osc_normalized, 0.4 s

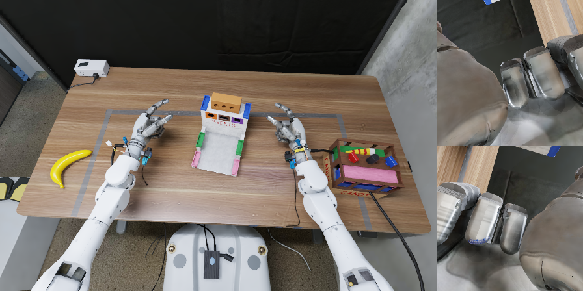R 659 -193 138, 46 89 3, -81 40 44, 95, tips -76 -113 229, -77 -228 226, -28 -145 132, -7 -147 129, 13 -153 122. L 649 174 162, 32 -95 6, 86 26 -43, 96, tips -79 116 217, -85 231 214, -33 152 123, -12 153 120, 8 159 113. Camera 157 1 848, 46 0 -89, 1 -100 0

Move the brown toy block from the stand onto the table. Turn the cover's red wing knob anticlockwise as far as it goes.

[-0.021, 0.042, 0.015, -0.347, 0.030, 0.059, -0.69, 0.013, -0.038, 0.009, 0.018, 0.048, 0.017, 0.000, 0.000, 0.000, 0.000, 0.000, 0.000, 0.000, 0.000, 0.000, 0.021, -0.240, 0.129, 0.244, -0.049, -0.127, -1.00, 0.000, 0.000, 0.000, 0.000, 0.000, 0.000, 0.000, 0.000, 0.000, 0.000, 0.000, 0.000, 0.000, 0.000, 0.000]
